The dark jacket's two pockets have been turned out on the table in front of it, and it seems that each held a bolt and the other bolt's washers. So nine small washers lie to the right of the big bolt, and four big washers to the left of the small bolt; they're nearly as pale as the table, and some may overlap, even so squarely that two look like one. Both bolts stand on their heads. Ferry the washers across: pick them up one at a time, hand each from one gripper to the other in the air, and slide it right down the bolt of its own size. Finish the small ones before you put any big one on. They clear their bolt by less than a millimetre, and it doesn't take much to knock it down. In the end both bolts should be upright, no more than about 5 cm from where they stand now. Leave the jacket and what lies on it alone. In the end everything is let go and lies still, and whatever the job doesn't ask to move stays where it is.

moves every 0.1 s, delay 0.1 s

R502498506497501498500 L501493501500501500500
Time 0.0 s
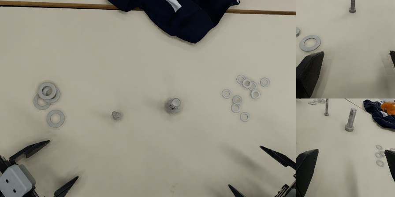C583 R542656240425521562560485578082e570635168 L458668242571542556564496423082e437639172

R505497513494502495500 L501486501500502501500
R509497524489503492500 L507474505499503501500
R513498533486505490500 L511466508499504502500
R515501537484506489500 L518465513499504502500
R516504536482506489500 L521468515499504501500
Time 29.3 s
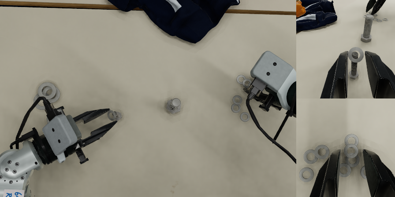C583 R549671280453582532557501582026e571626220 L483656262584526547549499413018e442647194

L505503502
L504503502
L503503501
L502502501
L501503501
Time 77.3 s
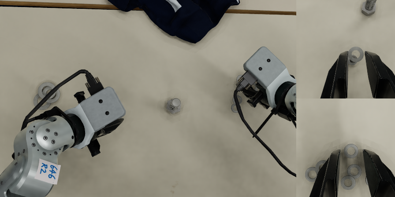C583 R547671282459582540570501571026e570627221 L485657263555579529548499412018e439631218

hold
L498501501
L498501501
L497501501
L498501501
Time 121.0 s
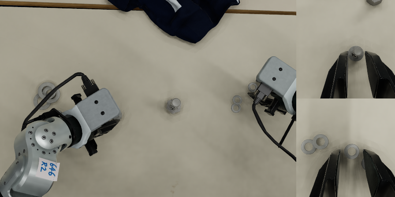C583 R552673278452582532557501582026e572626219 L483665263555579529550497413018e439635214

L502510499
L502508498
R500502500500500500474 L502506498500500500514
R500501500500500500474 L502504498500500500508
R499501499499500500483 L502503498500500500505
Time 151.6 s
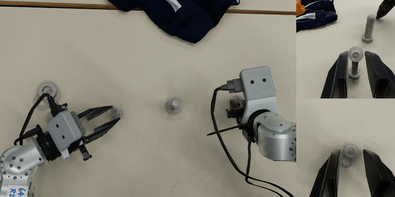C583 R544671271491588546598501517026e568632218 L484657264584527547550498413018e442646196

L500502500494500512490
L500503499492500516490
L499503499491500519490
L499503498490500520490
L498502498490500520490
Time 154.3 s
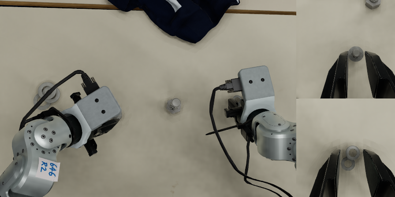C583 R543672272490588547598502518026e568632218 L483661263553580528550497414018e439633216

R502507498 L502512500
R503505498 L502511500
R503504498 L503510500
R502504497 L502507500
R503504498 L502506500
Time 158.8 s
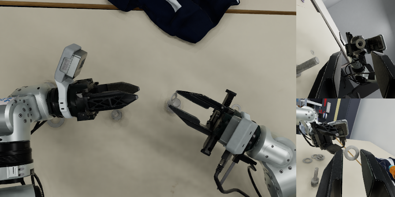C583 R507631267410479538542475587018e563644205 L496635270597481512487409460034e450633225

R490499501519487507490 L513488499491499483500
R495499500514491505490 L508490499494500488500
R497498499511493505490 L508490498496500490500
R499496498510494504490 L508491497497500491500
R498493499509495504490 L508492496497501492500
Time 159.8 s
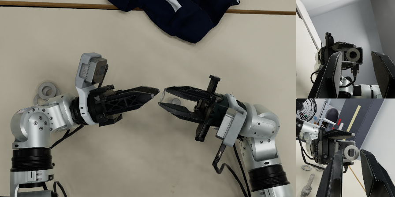C583 R504633267408465517531460586018e553644215 L502633269592464517470409470034e454638222

R498493499503499501490 L505492495
R499495499 L505492496501502497500
R499498499 L504493496501501497500
L503494497
L502493497
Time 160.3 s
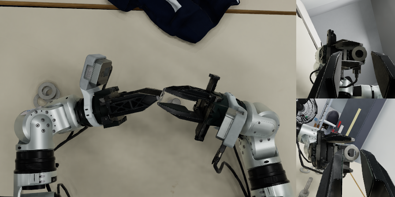C583 R504631267408464516531458586018e553644216 L503632268592464518471409470034e455639222

L502493497501502498500
L502493497501502498500
L502495498
L501496499
L501498499
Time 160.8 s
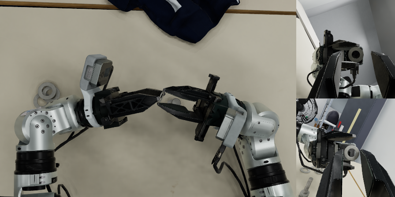C583 R504631267408464516531458586018e552644216 L504631268591463516469410470034e455639221

hold
hold
hold
hold
L500500500500500500465
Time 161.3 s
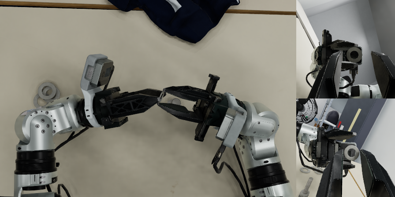C583 R504631267408464516531458586018e552644216 L504631267591463516469410470034e455639222

L500500500500500500465
L500500500500500499480
L500499500500500499482
L500499500500500499482
L500500500500500499482
R501500500499500500514
R502500500499500500509
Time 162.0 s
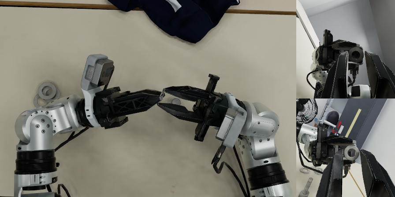C583 R503631267408464515531458585019e554644215 L504631268591463516468410470018e455639222

R508499498497501497505 L496498501503499503490
R513498494495503495500 L492499504506498507490
R521500491491504490500 L484499504511496511490
R525501489489505488500 L477500503514495514490
R527505490487505486500 L476503499516495515490
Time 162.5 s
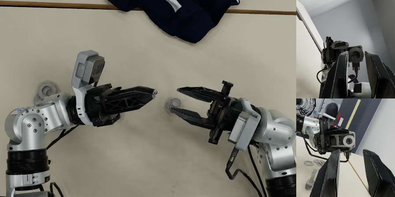C583 R511633265405478523530463588026e562642210 L499629268594469515477412459018e451638221

R530505494487506487500 L474508497516495516490
R530509497487506487500 L476511495516495516490
R530512499487506487500 L476513495516494516490
R530515500487507487500 L478514494517494515490
R530517501487507486500 L477515494517494515490
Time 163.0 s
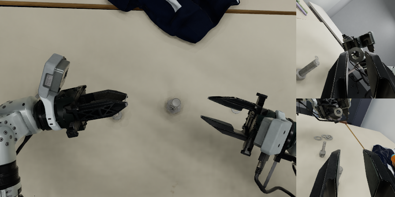C583 R524638264406506533530474592026e574635203 L488633265598487517500420440018e442636216

R528519503487508486500 L478516495518494515490
R528521504487508486500 L478517495518494516490
R526523504487508486500 L479518495518493516490
R526526504487507485500 L480520495518493516490
R525531504486508484500 L483520497519493516490
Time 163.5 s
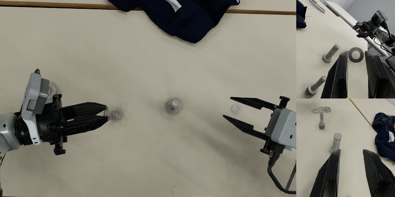C583 R535649265414536537535486593026e579628202 L480642261597506524522441422018e437638206

R524530505486508484500 L484522498518493516490
R521530504487507484500 L486523499518493515490
R518527504489507486500 L488522501516493514490
R515523503491506488500 L491517503513494512490
R512519502491505489500 L494515503512495511490
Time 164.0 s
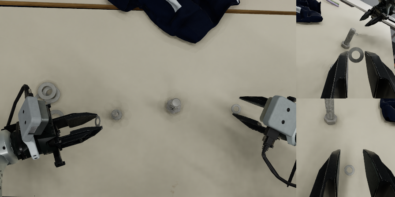C583 R540660267426557536540494592026e580625205 L477650259593517531536462415018e436640199

R511516502492505489500 L495513503511495511490
R510513502493505490500 L496513502509495510490
R508511501494504492500 L496511502508496509490
R506506501497503495500 L496508502505497506490
R506506501495504493500 L496508502507496508490
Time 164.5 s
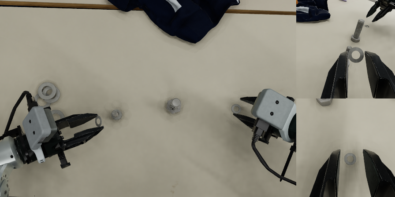C583 R542666267435569533544499590026e579624208 L477654259590523538543478412018e436642195

R505506502493504490500 L497510502509495510490
R505506502492504489500 L498510502510495511490
R507507500492505489500 L498507502511495510490
R506506500492505489500 L497506502510495510490
R505504500495504493500 L496504501507497507490
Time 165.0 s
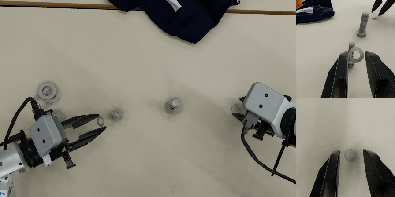C583 R542668267446580528548502588026e578623211 L478656259585528544548494412018e437643193

R504502501498502496500 L496503501504498505490
R504500501 L496503501501498503490
R504499502 L495504501500498502490
R503498503 L495504500500498502490
R503498503 L495504501500498502490
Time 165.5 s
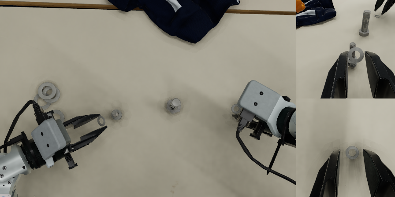C583 R543669267449582526549503587026e578622213 L478656259584529545548498412018e437643192

R503497503 L496503501
R502498503 L497501501
R502498502 L498501501
R502499502 L499500500
hold
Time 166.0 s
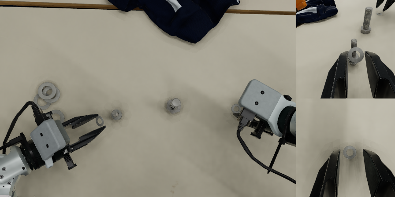C583 R543669267450582527549501587026e578622213 L477657260583530546549498413018e437643192

hold
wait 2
R500500500 L502500501
R500501499 L505500503
L507500503
R500502499 L509501503
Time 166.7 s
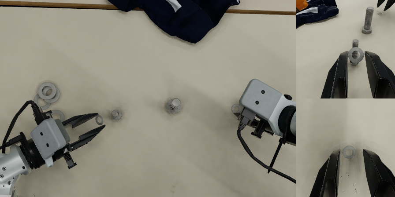C583 R543669267450582527549501587026e578622213 L478657260583531547550499413018e437643192

R500503498 L509501503
R500504498 L509500503
R500504498 L509500503
R499504498 L509501503
R499504498 L508500502
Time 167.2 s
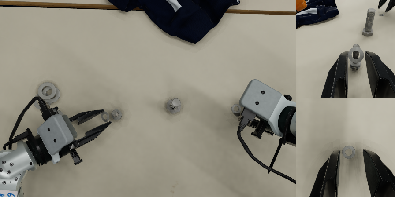C583 R543669267450582528549501587026e578622213 L480657262583531547550499413018e438644194

R499505497 L508500502
R498506497 L508500503
R498506497 L508500503
R498506498 L507500502
R499506497 L506501502
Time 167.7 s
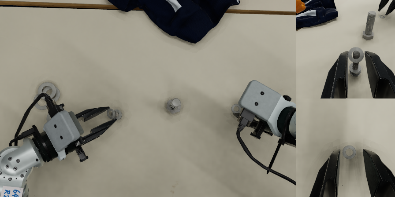C583 R543670267450582528549500587026e578623213 L483657263583530547549499413018e439644195

R499506497 L506501502
R499505497 L505501501
R499504497 L503501501
R499504497 L502501500
R499504497 L502500500
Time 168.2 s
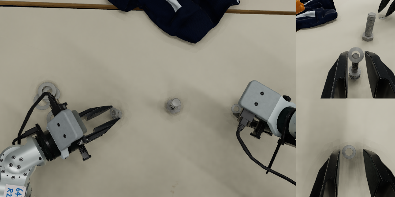C583 R543670267450582528549501587026e578623212 L484657264583530547549499413018e439644196

R499503498 L502500500
R500502498 L502500500
hold
hold
hold
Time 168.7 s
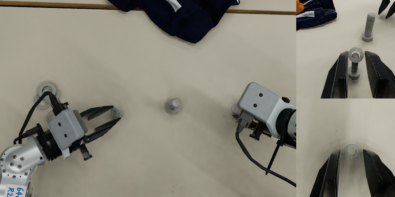C583 R543671267450582527549501587026e577623212 L484657264583530546549498413018e439644197

hold
L500502500498500503490
L500503500496500506490
L500504500494500512490
L500503499492500516490
L499503499491500519490
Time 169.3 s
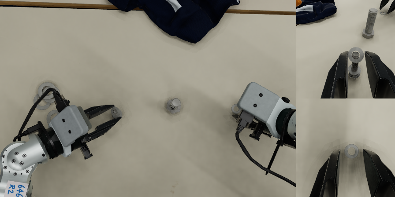C583 R543671267450582527549501587026e577623212 L484658264579542544549498413018e438642200

L499504498489500520490
L498504498489499520490
L497506496488499520490
L496506496489499520490
L494505498489499520490
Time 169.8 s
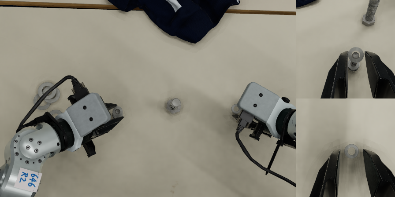C583 R543671267450582527549501587026e577623212 L485657264565568534548498412018e437635211

L494506498490498518490
L494507498491498515490
L493507498494497509490
L496504500497498504490
L497501501
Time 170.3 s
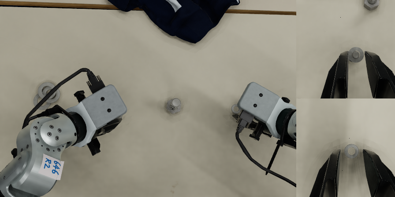C583 R543671267450582527549501587026e578623212 L484659263550582526549498413018e439629219

L498500502
L498498503
L498498503
L498498503
L499498503
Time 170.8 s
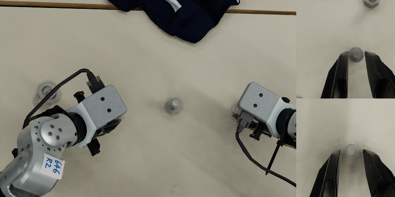C583 R543671267450582527549501587026e578623212 L484660263550583526550498413018e439629219

L499499502
hold
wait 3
R500502500 L500502500
R500504500 L500504500
R500505500 L500507500
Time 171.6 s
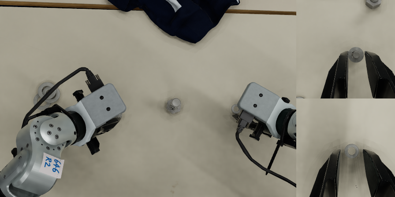C583 R543671267450582527549501587026e577624212 L484660264550582527550498414018e439630219

R500506500 L500509499
R499506500 L501511499
R499505500 L501512499
R500504499 L501511499
R500503499 L501509499
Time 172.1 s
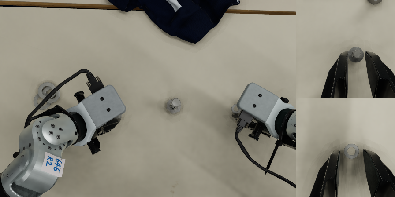C583 R543673267450582527549501587026e577624212 L484663263550582527550497414018e439631218

R499502499 L501507499
R499502500 L501506499
R500502500500501500474 L501505499500501500514
R500502499500500500474 L501503499500501500508
R499502498499500500482 L501502499500500500506
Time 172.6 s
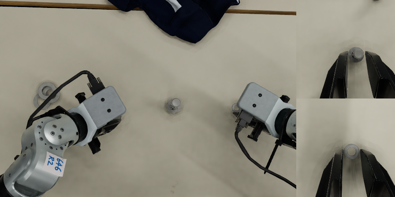C583 R543673267450582529550500587019e577624212 L484665264550582527550498413027e439632217

R499502498499500500482 L501502498
R499502498499500500482 L501502498
R499501498
R498495500 L498496497
R497489501 L494491496
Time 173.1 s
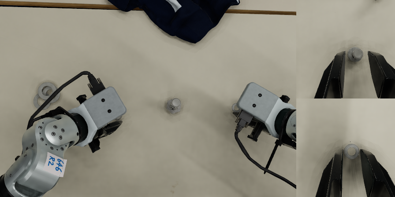C583 R543673267451582528550500587019e578624212 L484665263550582527550498413026e439632217

R497481501502499503490 L493487495497500496500
R497472503506497506490 L493485496495500493500
R496466504511496511490 L495482497491499486500
R492464503514495514490 L495480498489498482500
R488461504516494515490 L497478500488498479509
